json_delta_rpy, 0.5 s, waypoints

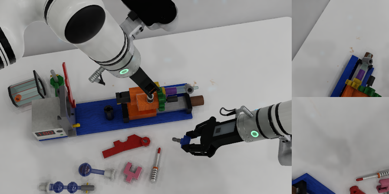R 334 -80 97, 17 64 -75, -87 45 19, 29. L 418 5 226, 18 -29 -94, -86 -51 0, 0. Camera 110 55 785, 45 -7 -89, -15 -99 0

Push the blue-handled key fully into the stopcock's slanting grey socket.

{"right": {"position": {"x": 23.8, "y": -8.5, "z": 16.7}, "rotation": {"roll": 8.4, "pitch": 19.3, "yaw": -19.4}, "grip": 0.00}, "left": {"rotation": {"roll": -0.1, "pitch": 0.0, "yaw": 0.0}}}
